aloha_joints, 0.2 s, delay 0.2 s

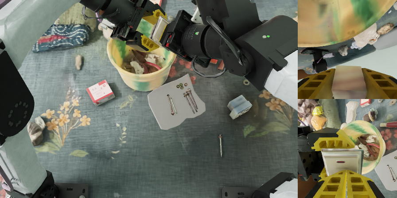R joints 34 78 68 -34 -9 54, 307 -25 235, 50 52 -69, -10 -76 -65, 0. L joints -20 112 101 -67 50 -83, 338 -4 202, -15 -77 -62, 86 -41 30, 38. Camera -6 -7 690, 37 4 -93, 3 -100 -3
[-0.357, 1.962, 1.756, -1.161, 0.879, -1.440, 0.40, 0.589, 1.365, 1.189, -0.602, -0.163, 0.942, 0.00]

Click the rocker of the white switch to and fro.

[-0.355, 1.963, 1.758, -1.168, 0.882, -1.439, 0.24, 0.526, 1.365, 1.265, -0.667, -0.217, 0.897, 0.00]
